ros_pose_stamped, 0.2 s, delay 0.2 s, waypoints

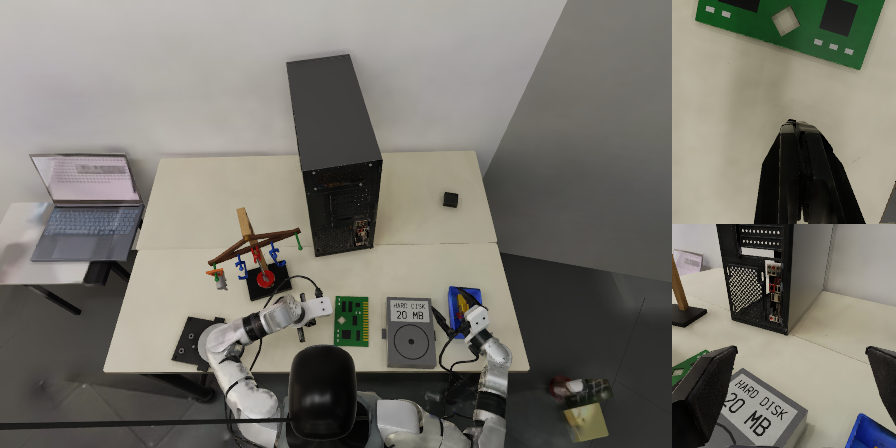R 280 -297 186, 85 52 -8, 52 -85 4, 81. L 269 52 64, 10 -32 -94, -97 -24 -2, 0. Camera -83 -37 1147, 53 2 -85, -1 -100 -3
right_pose: {position: {x: 0.2800, y: -0.2965, z: 0.1856}, orientation: {x: -0.703, y: -0.213, z: -0.657, w: 0.171}}
right_gripper: {position: 0.0808}
left_pose: {position: {x: 0.2693, y: 0.0516, z: 0.0639}, orientation: {x: 0.774, y: -0.610, z: 0.140, w: 0.096}}
left_gripper: {position: 0.0000}

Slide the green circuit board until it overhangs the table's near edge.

right_pose: {position: {x: 0.2799, y: -0.2961, z: 0.1845}, orientation: {x: -0.703, y: -0.213, z: -0.657, w: 0.171}}
right_gripper: {position: 0.0815}
left_pose: {position: {x: 0.2836, y: 0.0158, z: 0.0615}, orientation: {x: 0.728, y: -0.669, z: 0.114, w: 0.096}}
